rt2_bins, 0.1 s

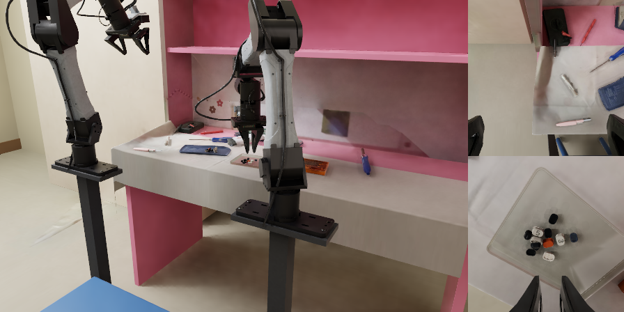R 261 -88 51, 2 0 -100, 67 -74 1, 17. L 272 353 314, 51 -1 -86, 1 -100 2, 98. Camera -660 -584 373, 81 49 -31, 51 -86 0

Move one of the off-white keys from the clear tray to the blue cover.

0 128 128 127 128 128 128 212 128 128 128 128 128 128 0
